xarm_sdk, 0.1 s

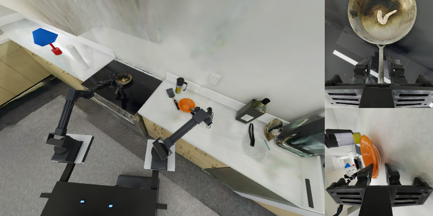R 427 -558 24, 68 50 -53, -43 -31 -85, 37. L 663 216 36, 51 1 -86, 1 -100 0, 44. Camera -101 -314 938, 51 3 -86, 7 -100 0
right.set_servo_cartesian([426.6, -558.4, 23.6, -122.1, 0.3, -54.1])
right.set_gripper_position(474)
left.set_servo_cartesian([662.6, 215.7, 36.4, -179.9, -30.8, 0.6])
left.set_gripper_position(567)

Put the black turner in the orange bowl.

right.set_servo_cartesian([426.6, -558.9, 23.0, -122.2, 0.2, -54.1])
right.set_gripper_position(490)
left.set_servo_cartesian([663.0, 213.5, 37.4, -179.8, -31.0, 0.3])
left.set_gripper_position(570)
